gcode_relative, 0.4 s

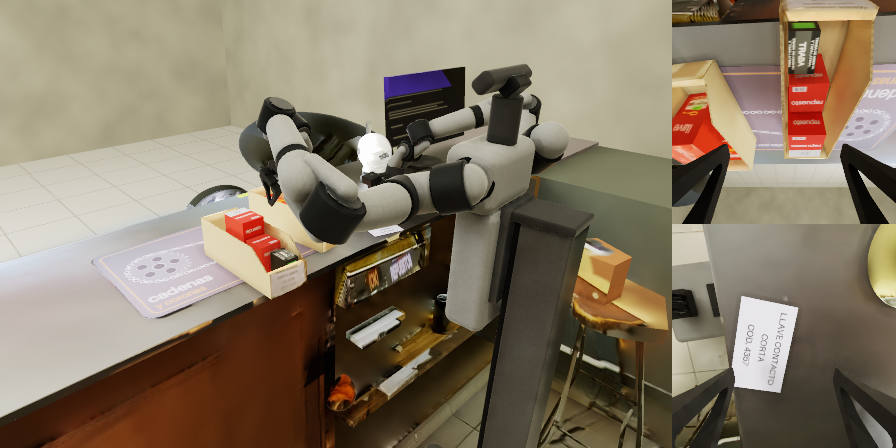R 387 -150 59, 12 25 -96, 99 -15 8, 82. L 371 240 213, 37 -4 -93, 9 100 -1, 89. Camera -430 939 615, 62 -67 -41, -73 -68 0

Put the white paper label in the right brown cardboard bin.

T1 G91 G1 X-14.5 Y-4.3 Z-3.9 A2.8 B1.6 C-6.2 S87.2
T2 G91 G1 X0.0 Y0.0 Z0.0 A0.0 B0.0 C0.0 S89.6
